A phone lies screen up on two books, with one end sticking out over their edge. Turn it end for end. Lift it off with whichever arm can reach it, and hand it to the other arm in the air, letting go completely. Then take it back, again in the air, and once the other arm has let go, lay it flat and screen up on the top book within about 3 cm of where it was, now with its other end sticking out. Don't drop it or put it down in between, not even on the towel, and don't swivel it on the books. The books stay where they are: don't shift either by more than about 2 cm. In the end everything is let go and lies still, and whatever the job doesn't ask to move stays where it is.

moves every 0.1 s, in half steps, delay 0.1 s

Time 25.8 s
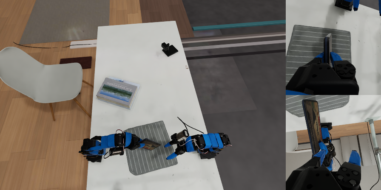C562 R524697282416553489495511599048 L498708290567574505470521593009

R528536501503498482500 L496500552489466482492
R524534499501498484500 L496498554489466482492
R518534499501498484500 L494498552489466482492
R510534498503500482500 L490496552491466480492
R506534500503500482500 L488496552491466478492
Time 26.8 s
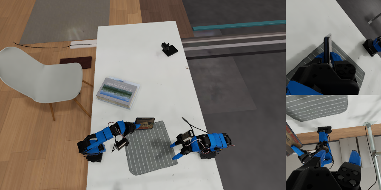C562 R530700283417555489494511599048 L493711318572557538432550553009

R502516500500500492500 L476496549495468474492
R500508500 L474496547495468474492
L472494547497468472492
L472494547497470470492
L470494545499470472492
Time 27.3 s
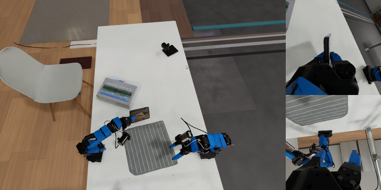C562 R530702283419558489494511599048 L486712331568546557431567529009

L468494545499470472492
L466498545499470470492
L464500545501472470492
L460502543501472472492
L459498541501472470492
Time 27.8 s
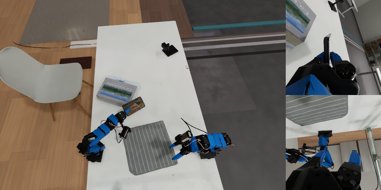C562 R530702283419558489494511599048 L477713343559531574444582510009

L459498541503472470492
L457500538505474470492
L453502536505474470492
L451504534505474468492
L449508532507474468492
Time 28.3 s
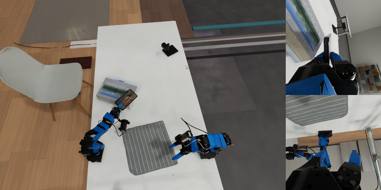C562 R530702283419558489494511599048 L465714354544518588465594499009

L447510530507476468492
L445520528507476468492
L449524524509478470492
L467510515509486480492
L478502513510490486492
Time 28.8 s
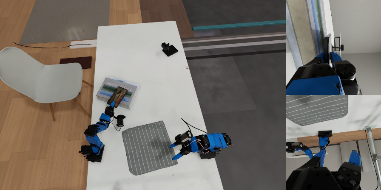C562 R530702283419558489494511599048 L451722361526509596489599494009

L480508513513492484492
L478514511508492486492
L486504507506494490492
L494496506510498494492
L494502504508498494492
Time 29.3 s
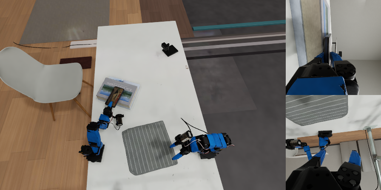C562 R530702283419558489494511599048 L447727363520505598497600496009

L494504504506498494492
L494504504506498496492
L496500504
L496504502502498496492
L494508502
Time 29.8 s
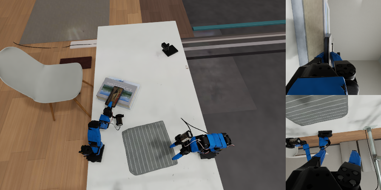C562 R530702283419558489494511599048 L446728363519501598499600499009

L494510502498498498492
L494508500
L496506500
L496506500
L496506500
L496506500
L496506500
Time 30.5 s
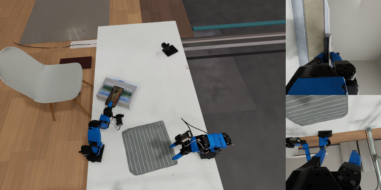C562 R530702283419558489494511599048 L446728364519500598499600501009

L496504500
hold
L498504500
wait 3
L498504498500500500540
L498508498500500500540
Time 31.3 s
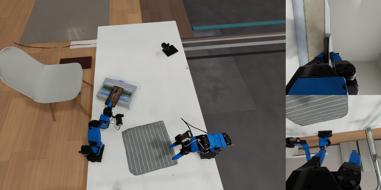C562 R530702283419558489494511599048 L445729364518500598500600500013

L501512476500502500531
L497518458500502500511
L501516468
L501512472490502502500
L499506466486502504500
